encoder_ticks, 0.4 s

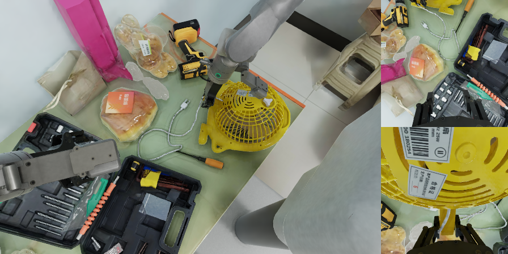R joints 98 35 -128 -105 -53 -32 32, 390 -116 104, 18 13 -97, -56 83 1, 22. L joints -128 69 127 -102 -30 -15 -66, 409 218 321, 11 -49 -86, -74 54 -40, 49. Camera 175 201 758, 27 -31 -91, -76 -65 0
3163,2451,596,856,1444,1683,2408,22,597,2833,3492,885,1711,1880,1292,49

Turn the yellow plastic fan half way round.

3166,2436,595,838,1257,1611,2265,0,597,2833,3492,885,1711,1880,1292,50
